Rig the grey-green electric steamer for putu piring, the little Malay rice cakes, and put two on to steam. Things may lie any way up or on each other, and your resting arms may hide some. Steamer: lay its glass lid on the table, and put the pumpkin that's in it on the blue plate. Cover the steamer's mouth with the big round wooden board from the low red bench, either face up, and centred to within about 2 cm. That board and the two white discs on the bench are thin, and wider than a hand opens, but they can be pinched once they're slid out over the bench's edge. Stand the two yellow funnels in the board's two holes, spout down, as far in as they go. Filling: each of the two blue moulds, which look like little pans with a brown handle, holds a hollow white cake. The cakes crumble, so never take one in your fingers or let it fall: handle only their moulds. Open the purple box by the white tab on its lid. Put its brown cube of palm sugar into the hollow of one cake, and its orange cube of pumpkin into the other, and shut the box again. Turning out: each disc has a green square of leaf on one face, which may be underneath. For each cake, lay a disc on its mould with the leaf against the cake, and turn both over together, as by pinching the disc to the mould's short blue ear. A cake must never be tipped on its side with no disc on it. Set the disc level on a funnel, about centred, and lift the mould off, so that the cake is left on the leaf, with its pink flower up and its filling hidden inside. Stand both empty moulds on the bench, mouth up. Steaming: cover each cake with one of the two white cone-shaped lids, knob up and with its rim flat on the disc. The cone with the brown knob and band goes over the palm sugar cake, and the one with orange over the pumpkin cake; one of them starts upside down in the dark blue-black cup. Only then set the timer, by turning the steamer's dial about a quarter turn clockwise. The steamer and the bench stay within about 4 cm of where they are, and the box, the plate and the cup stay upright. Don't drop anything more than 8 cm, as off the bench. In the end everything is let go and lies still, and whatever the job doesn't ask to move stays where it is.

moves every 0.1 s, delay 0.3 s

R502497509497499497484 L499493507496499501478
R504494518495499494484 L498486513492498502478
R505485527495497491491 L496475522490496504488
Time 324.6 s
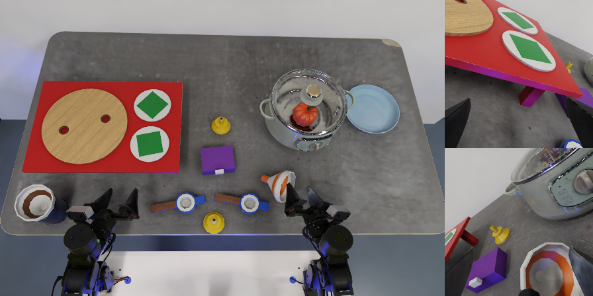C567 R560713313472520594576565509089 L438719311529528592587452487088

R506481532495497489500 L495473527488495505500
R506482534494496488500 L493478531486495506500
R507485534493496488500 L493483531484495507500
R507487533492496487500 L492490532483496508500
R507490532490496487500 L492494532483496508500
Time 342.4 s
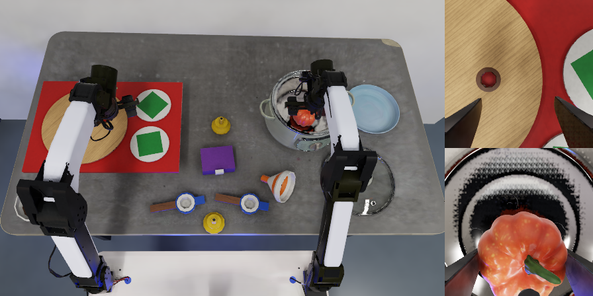C567 R576729378500598517600500500074 L426712366490594532595499532067

R501502499
R501502499
R501502499
R501502499
R501501499
R500501499
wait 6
R500485499
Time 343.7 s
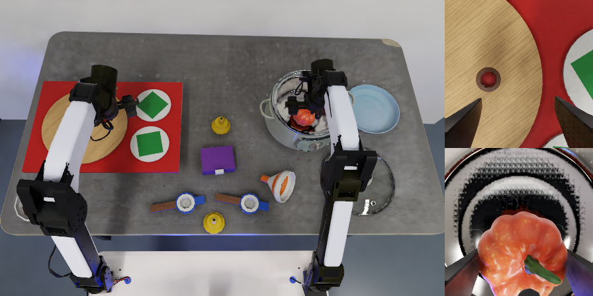C567 R576729379499599517600501500074 L426712366490594532595499532067

R500469499
R500450499505500500490
R499437500510500500490
R508439501513501499490
R516443502515502499490
R527460505514504499490
R532472508512504498490
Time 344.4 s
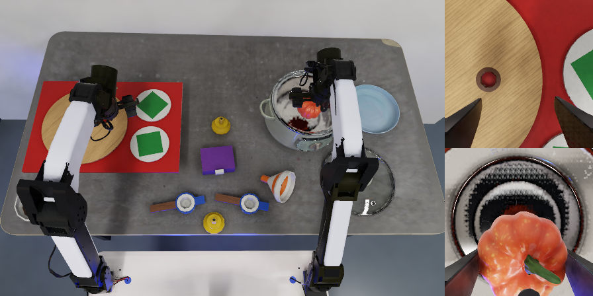C567 R576711378500597523600500499074 L426712366490594532595499532067

R534480509511504498490
R533481508511504498490
R533478509512504498490
R533476510512504498490
R533478509511503498490
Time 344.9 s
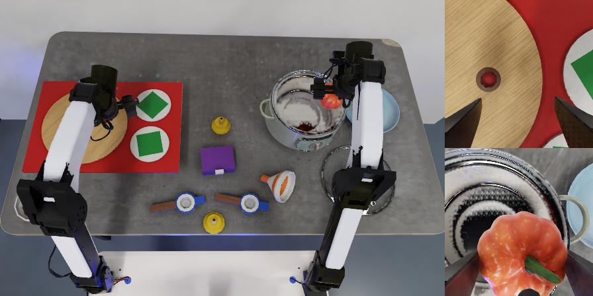C567 R592701379505593536600498491074 L426712366490594532595499532067

R533478509512503498490
R533479510512504498490
R533480510511504498490
R533484510510504498490
R533491509509504499490
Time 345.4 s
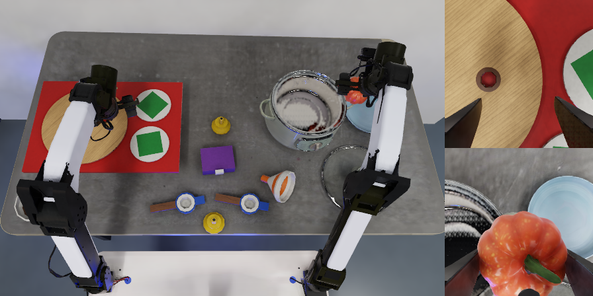C567 R609696382512588546598496482074 L426712366490594532595499532067

R532499509507505500490
R530503510506505500490
R526511509504505501490
R522514508504504501490
R519517508503504502490
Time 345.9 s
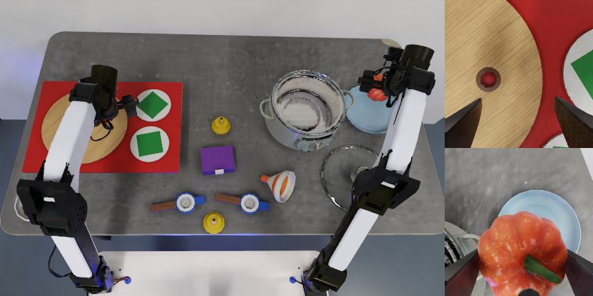C567 R626699384518585549596496473074 L426712366490594532595499532067

R516520508501505502490
R514522508500505503490
R514522507500505502490
R515521506500505502490
R516521507500505502490
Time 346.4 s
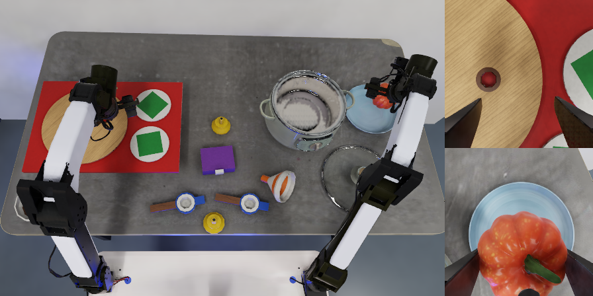C567 R635713385518588544594498466074 L426712366490594532595499532067

R513523507499505502490
R510523504499504502490
R505512504
R504506505501501500490
R503506507501501500490
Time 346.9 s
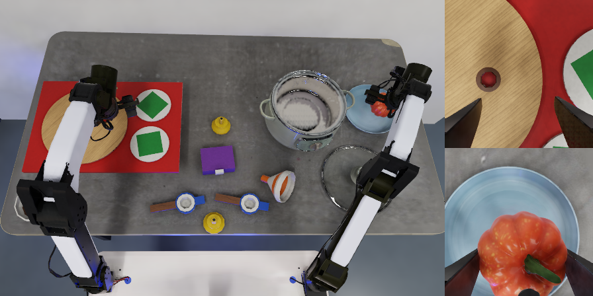C567 R641729386517592537591500459074 L426712366490594532595499532067

R502509505
R501505503
R502500505502501500490
R502496507
R501498505
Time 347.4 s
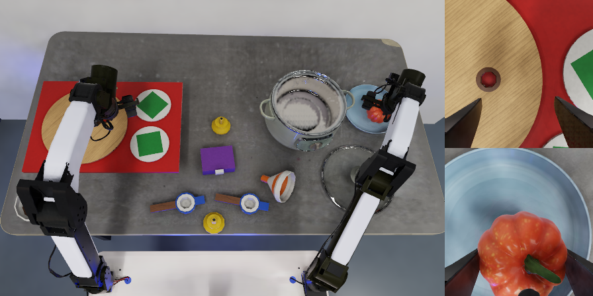C567 R642738385515593532591500458074 L426712366490594532595499532067

R501500504502500500490
R502499505
R501501505501500500490
R501501505
R500501502501500500516
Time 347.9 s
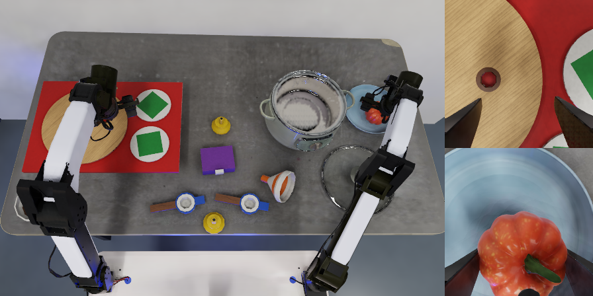C567 R642739386515593533591500458074 L426712366490594532595499532067

R499501502501500500516
R499499502501500500510
R501492505
R501491505
R500493504
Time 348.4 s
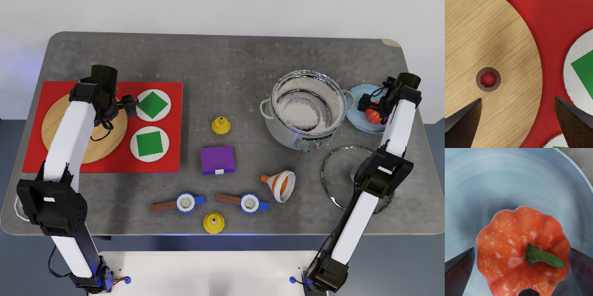C567 R642742386515594531591500458088 L426712366490594532595499532067

R500495503
R500496502
R500498501
R500498501
hold
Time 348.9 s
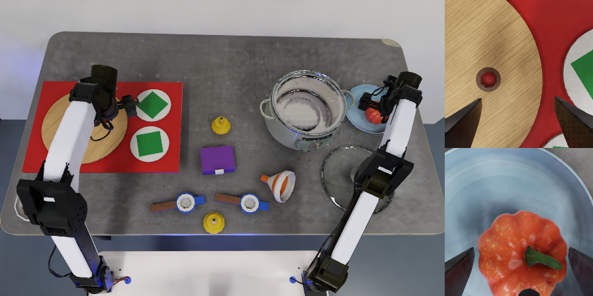C567 R642740387516593533591500458088 L426712366490594532595499532067

hold
hold
hold
L499506504
L498512508
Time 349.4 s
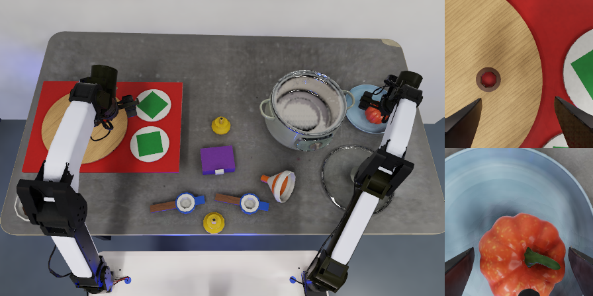C567 R643739387516593534591500458088 L426712366490594532595499532067

L498517511
L497517510
L498514508
L498509506
L499508504
L499508503
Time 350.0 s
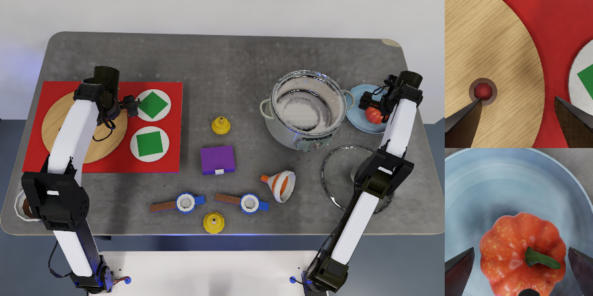C567 R642739387516593533591500458088 L426718369489594532595500533067

L500509502
L500506502
L499507501
L499508502
L499509502
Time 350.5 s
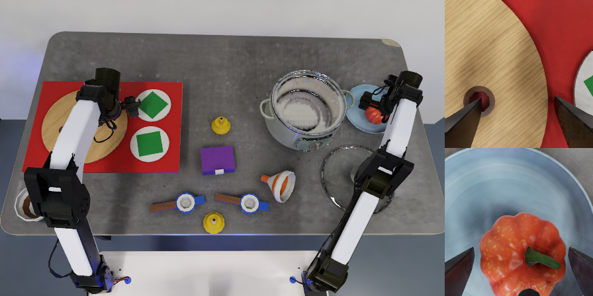C567 R642739387516593533591500458088 L425721370489594532595500532067

L499509500499500500474
L500508500499500500474
L499508498498500500482
L499509498498500500482
L500509498498500500482
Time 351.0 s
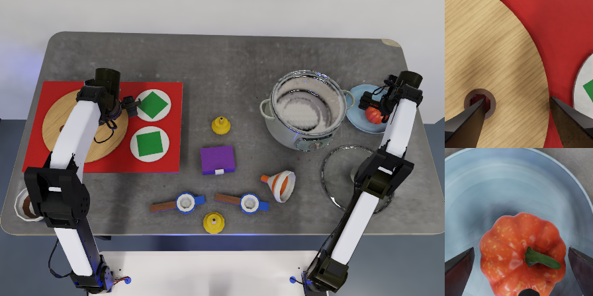C567 R642739387516593533591500458088 L425721371489593534595499532059

L500508498
L499508498
L499509498
L499509498
L499508498
L499508498
L499509498
L500509498
R495488492 L501498498
R491474484 L501487497
R489462488503498499478 L507486495498499500490
R488458494505496498478 L512487494500498500490
R485463494504494499488 L514490494501497500490
R489477495502495499500 L507490497501497501490
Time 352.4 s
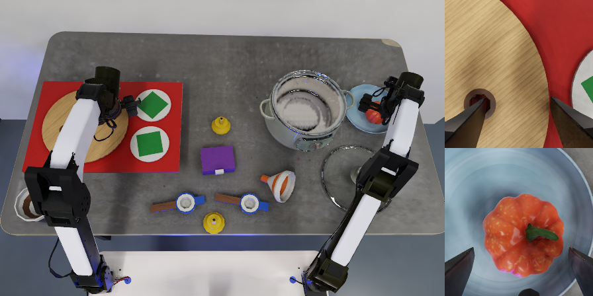C567 R639732382515593533591500458078 L426719371490594532594499533059

R489476496502494499500 L508492496501496502490
R486472496502493499500 L512493495501495503490
R482464496503492498500 L518494493501495502490
R487473498503494498500 L511494496502496501490
R486475497503494499500 L511494496502495502490
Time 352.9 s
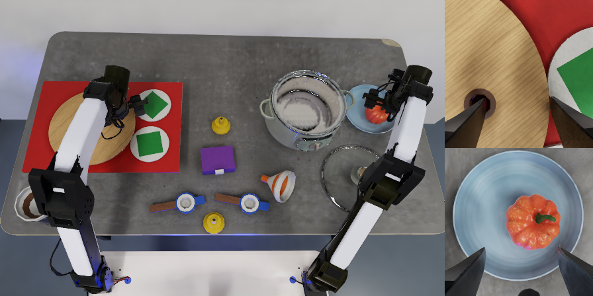C567 R634719380513592538594501465066 L434718368490595530593499536059

R482475494502492499500 L515493494502494502490
R481473495503492499500 L518494493501495502490
R477473495503492499500 L521494492501494502490
R474478493502492499500 L523494491502492503490
R468481492502491499500 L528496489501492502490
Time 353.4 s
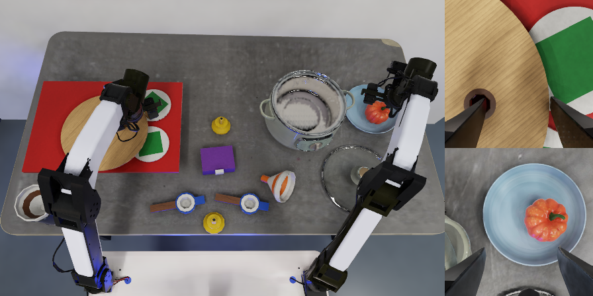C567 R626705379510589544597501475066 L444717365489595530591498541059

R466483493503490500500 L529497489501492502490
R465487494503491500500 L527497489501491502490
R465490494503491499500 L527498489500491502490
R465493494502492499500 L519504491500493502490
R465494495503492499500 L510511493500494503490
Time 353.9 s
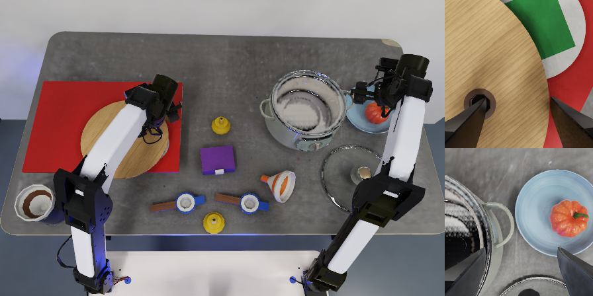C567 R611698375504588547599502488066 L459716361486594530587497550059

R465496494503493499500 L500514498501496504490
R465496494503493499500 L496516501501498503490
R466495494502493499500 L495509502502499503514
R467495494502494499500 L496503501501499501509
R467496493502494499500 L496503501500499501505
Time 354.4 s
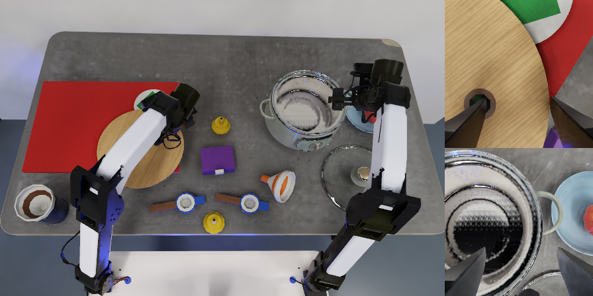C567 R593697371497587549600502502066 L466720358483594528583499555059

R466496493503494499500 L496503499
R466495493503494500500 L495503498
R467495494503494500500 L496503498
R467496494502494499500 L496503499
R466496493502494499500 L497503499
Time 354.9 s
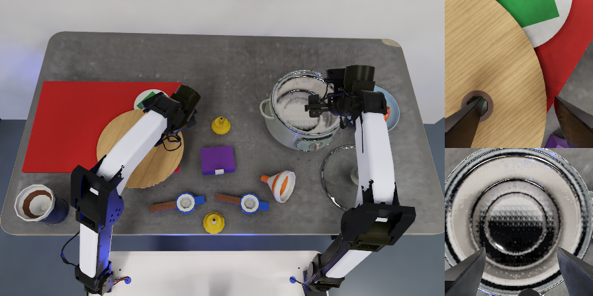C567 R576696367491587549599502514066 L467720359483594530583497555067

R466495493502494500500 L497502499
R467495493503494500500 L498502498
R467494493503494500500 L498502498
R467492494503494499500 L499502499
R467490494503494499500 L499502498
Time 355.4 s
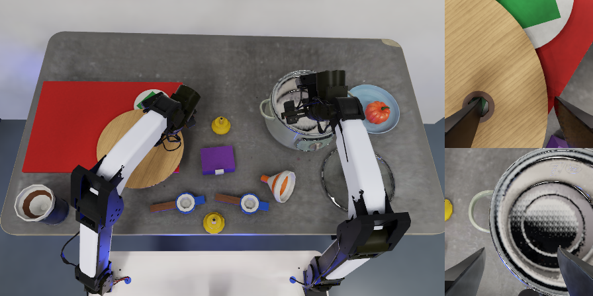C567 R558696363485586549597502526066 L466720359482594530583498555067

R468489494503495500500 L499502498
R481491496502497500500 L499502498
R485492496502498500500 L499502498
R485491496502498499500 L499502499
R483491496502497500500 L499502498
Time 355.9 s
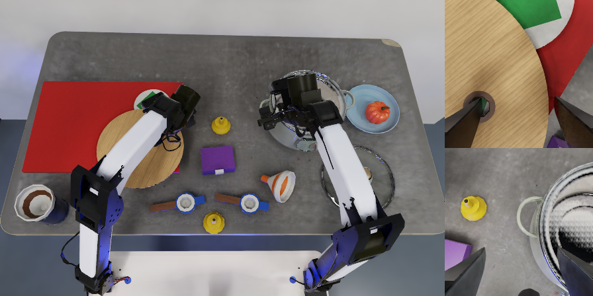C567 R542694360479585549593502536066 L466720359482594530583498555067

R488492497502498500500 L499502498
R492494497502499500500 L499502498
R493494498502499499500 L499502498
R493494498502499499500 L499502498
R494493499 L499502498
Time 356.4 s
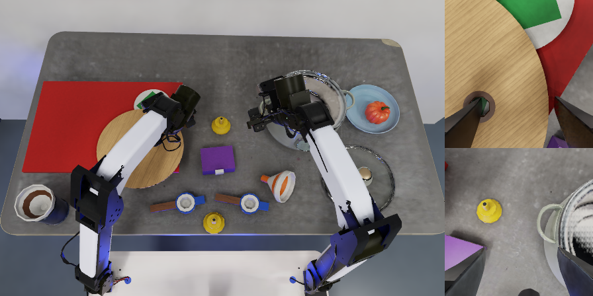C567 R535691358477584549591501541066 L466720359482594530583498555067

R495494499501499500500 L499502498
R496495499 L499502498
R495495498501499500500 L499502498
R497496499 L499502498
R500496500 L499502498
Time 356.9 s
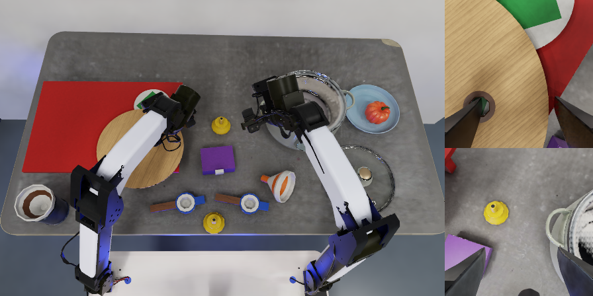C567 R532690357476584549590501543066 L466720359482594530583498555067

R501497500 L499502498
R501497500 L499502498
R502497500 L499502498
R502497500 L499502498
R501497500 L499502498
R501498500 L499502498
L499502498
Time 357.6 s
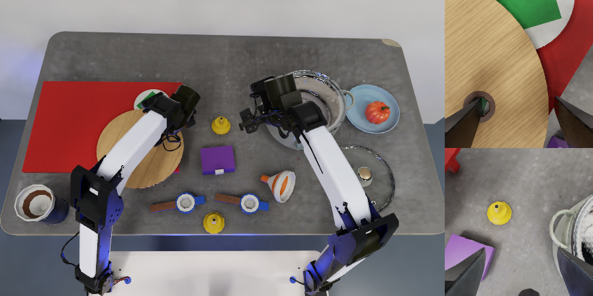C567 R531689357476584549590501544066 L466720359482594530583498555067

L499502498
L499502498
L499502498
R492503500 L499496499
R483506499500499500500 L498490499
R473510499500498500500 L500480494499501500476
R468513499499498500500 L505470489501502499476
R468513499499498500500 L495472482503507500487
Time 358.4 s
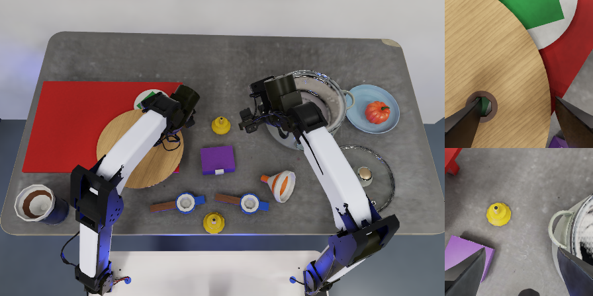C567 R529689357476583550590500544066 L465720358481594528583500556067

R468512499 L485476481506511500500
R467510499501498500500 L479481483508513500500
R466511500 L478482487510514500500
R500500500 L500500500500500500500
R500500500 L500500500500500500500
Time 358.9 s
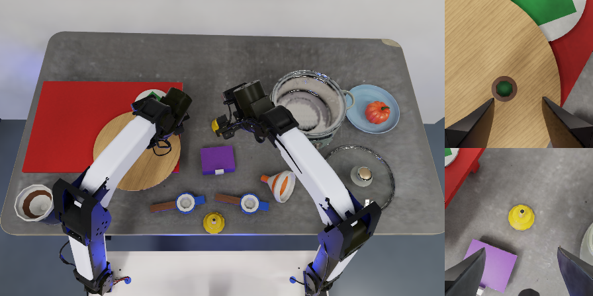C567 R513696355474584547588500548066 L459712349483593532588500548043

L499503495
R492503499 L499492497502502499500
R497502500 L505490504504501498500
L504493503503501498500
L504493502503501498500
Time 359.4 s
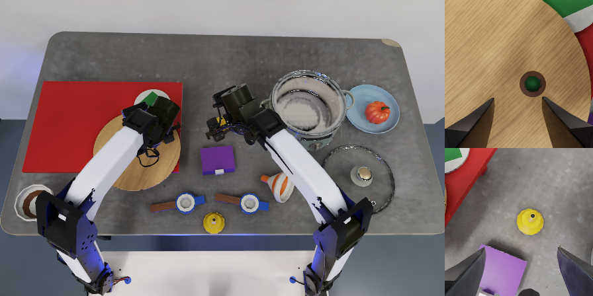C567 R509697354474584548588499548066 L455713347482593532589502545043

L504493502503501498500
L504495502
L503497501
L502498500
hold
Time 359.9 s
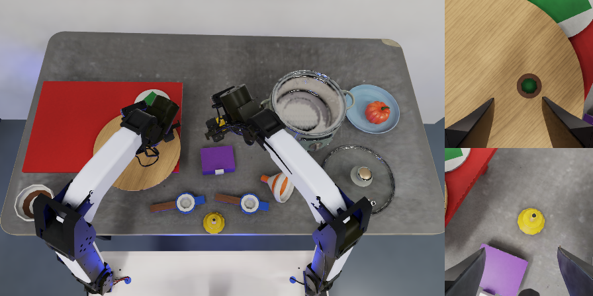C567 R509697355474584548588499548066 L455711347483593534589500545043

hold
hold
hold
R492503499499499500500 L493497495502504501500
R483506498 L486493490503508501500
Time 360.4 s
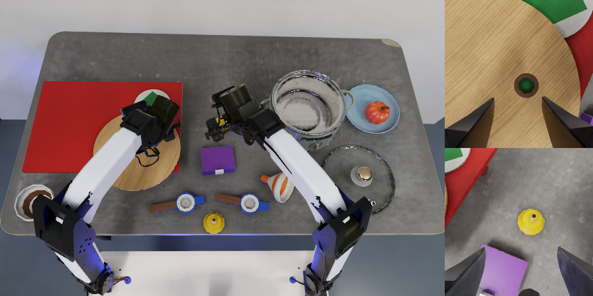C567 R509697355474584548588500548066 L456711347484592534590499544043

R475510496499498499500 L477488486506511501500
R470511495499497499500 L474487484507514501500
R469511496 L473486483508515502500
R470511497500499499500 L473486484508516502500
R469511497500499499500 L473487483508516502500
R470511497500499499500 L474486483507516502500
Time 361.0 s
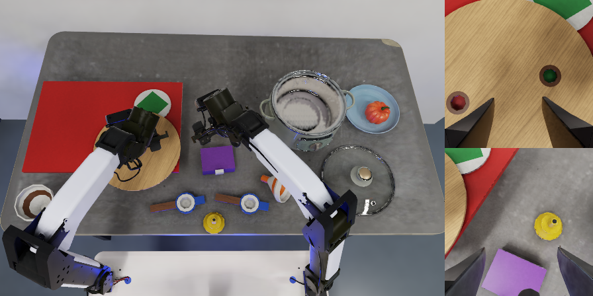C567 R497701353472585545586501551066 L446706339489589545596497528043

R470512496500499499500 L475486483507516502500
R472512496500499499500 L476487484507516502500
R483509498 L486492489505511501500
R486507498499499499500 L490494492504510501500
R486507499 L490495493504509501500
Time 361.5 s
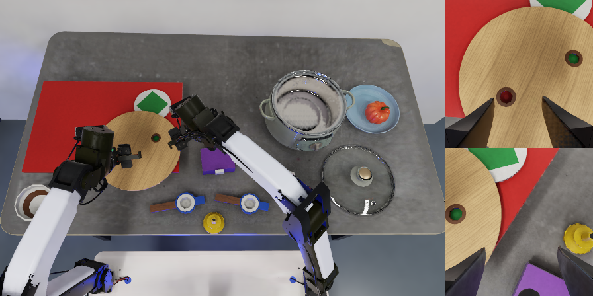C567 R481707351470585544584501554066 L432699330499582557600498505043

R485508497 L489493493504508501500
R488508496 L493495495503506500500
R492506497500500498500 L498498497501504500500
R494505499
R495505499
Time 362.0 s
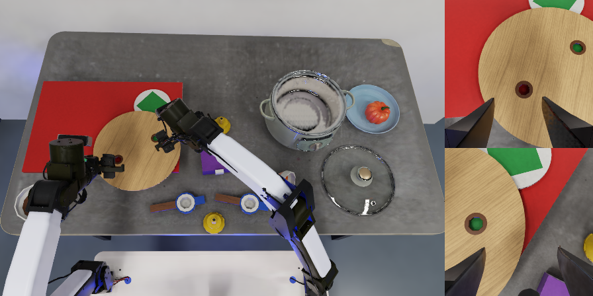C567 R474709351469585543583502556066 L427696326504579561600500494043

R495506498500499498500
R495506498
R494505498
R496504498
R499504499
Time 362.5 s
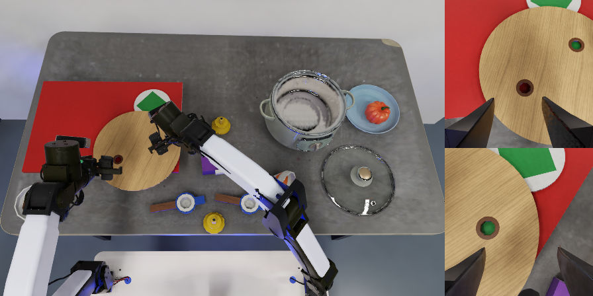C567 R470711350469585543583502556066 L427696326505579561600500492043

R501503499
R503503500
R503503500
R502503500
R502502499
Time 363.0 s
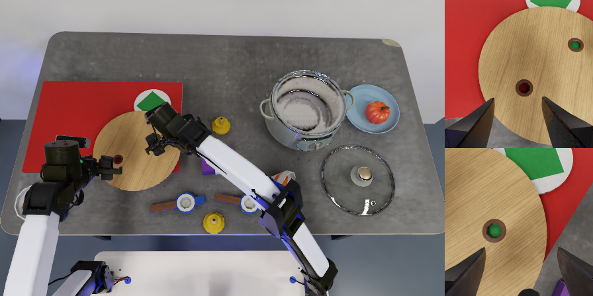C567 R468711350469585543582501557066 L427696326506579561600499492043

R501502499
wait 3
R498505504
R495509509
R493514512
R494514511
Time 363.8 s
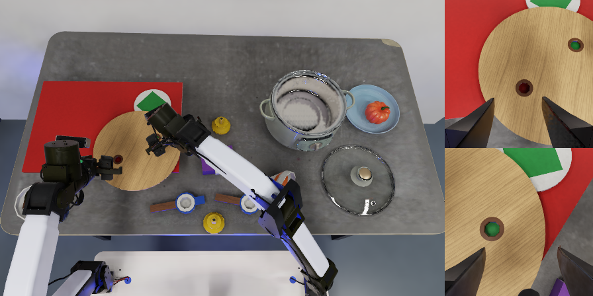C567 R469712350470585543583500556066 L427696326506579561600499492043

R494510509
R495504507
R496504505
R497505504
R497507503
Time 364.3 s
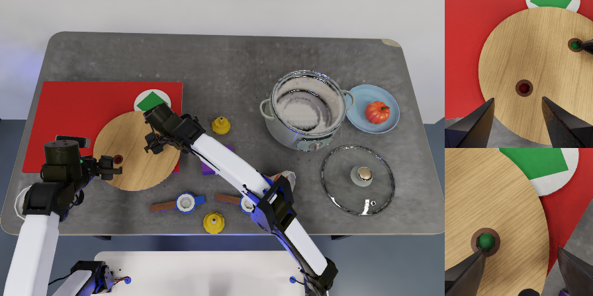C567 R466718354472586543583500555066 L427696326506579561600499492043

R498506502
R498506502
R498508501
R498509501
R499507500499498499474
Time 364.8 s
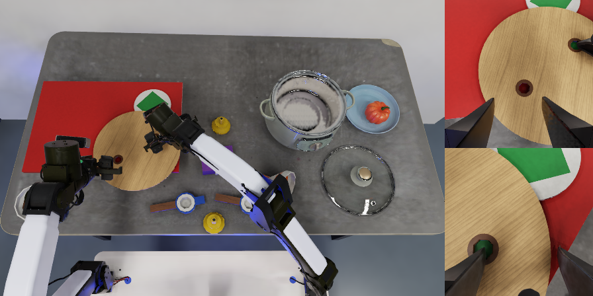C567 R466720356471585544583500555066 L427696326506579561600499492043

R500507499498498499474
R502508498498498498484
R503509497498498497485
R503509497498499497485
R503509497498499497485
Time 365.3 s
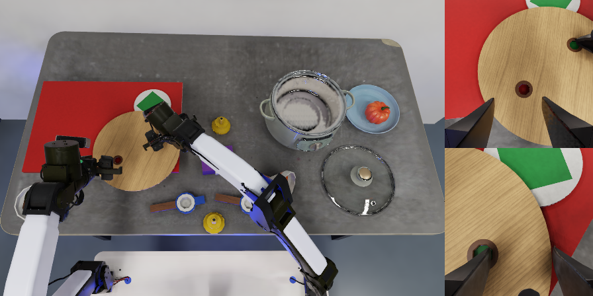C567 R465720356468584544583502556057 L427696326506579561600499492043

R502508498499499497490
R502507498499499497490
R503507498
R503507498
R503506499
R503507499
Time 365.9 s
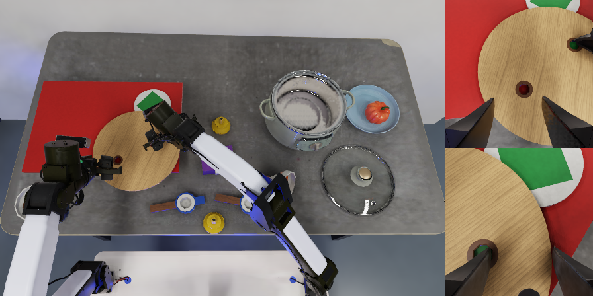C567 R465720357468584544583502556057 L427696326506579561600499492043

R503507499
R503507499
R504506499 L508503496500503499500
R503506499 L515507491501506499500
R503507498 L524510487501510500500
R503506498 L528511485501512500500
R503506499 L529512484500513500500
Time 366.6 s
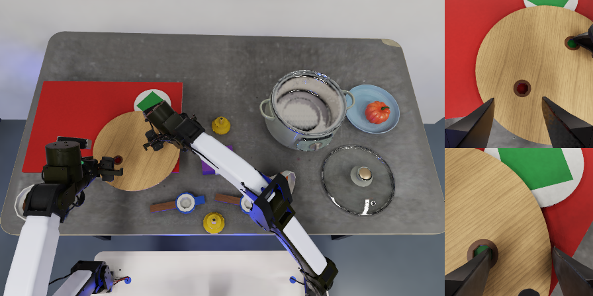C567 R465720357468584544583502556056 L429697324508579561599499488043

R504506499 L529512484500513500500
R504506499 L529512484501512500500
R503507498 L529512484501512500500
R503507498 L528512485501512500500
R503506499 L528512485501512500500
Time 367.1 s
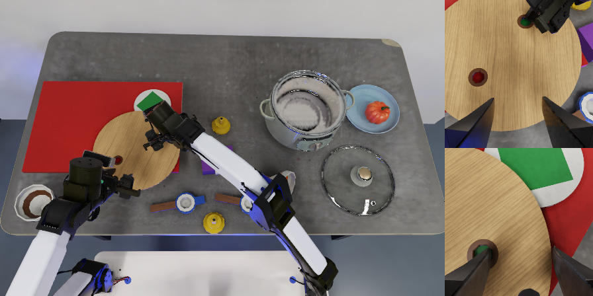C567 R465720357468584544583502556056 L444703316522578558594498466043

R503506499 L529512485501511500500
R504507498 L529511485501511499500
R504507498 L528511485501511499500
R503506499 L528511485501511500500
R503506499 L529512485501511500500
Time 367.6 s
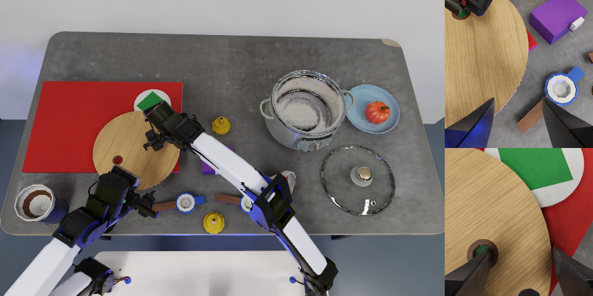C567 R465720357468584544583502556056 L459710308535578552584498446043

R504506498 L529512485501511499500
R503507498 L529512485501511499500
R503507499 L530511485501512499500
R503506499 L530511485501512500500
R504506499 L529511485502511499500
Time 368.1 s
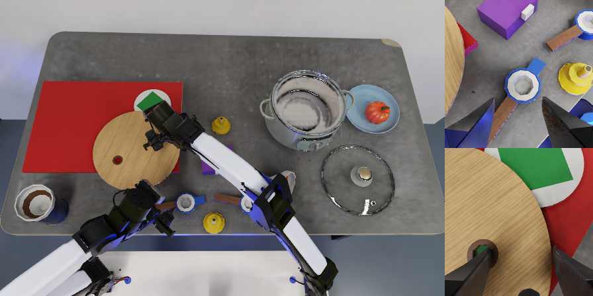C567 R465720357468584544583502556056 L473716300545578544571498429043

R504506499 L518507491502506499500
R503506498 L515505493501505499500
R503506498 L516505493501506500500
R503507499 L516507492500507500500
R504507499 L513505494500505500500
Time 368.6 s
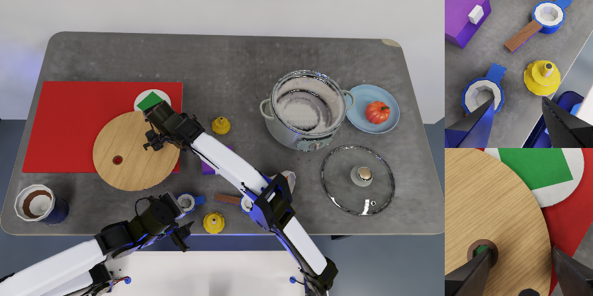C567 R465720357468584544583502556056 L485721294553577537558499419043

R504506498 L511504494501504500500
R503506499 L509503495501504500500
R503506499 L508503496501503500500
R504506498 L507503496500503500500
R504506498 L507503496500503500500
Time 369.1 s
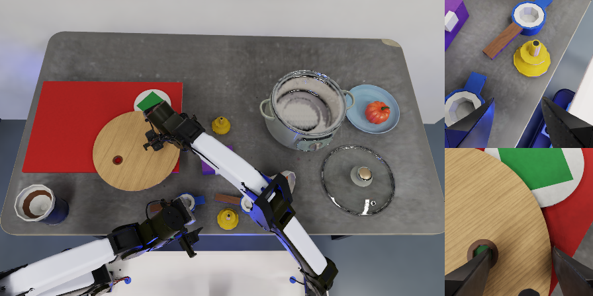C567 R465720357468584544583502556056 L491723290556577532551499414043

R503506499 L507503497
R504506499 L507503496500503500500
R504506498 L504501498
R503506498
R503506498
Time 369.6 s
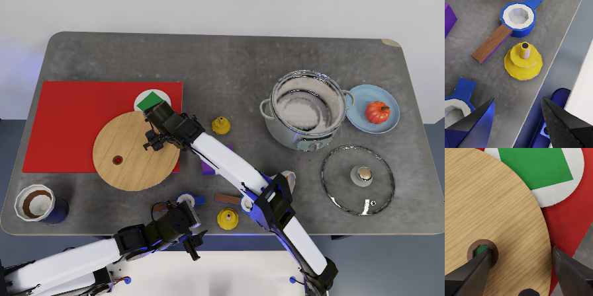C567 R465720357468584544583502556056 L494725289557577530548499412043

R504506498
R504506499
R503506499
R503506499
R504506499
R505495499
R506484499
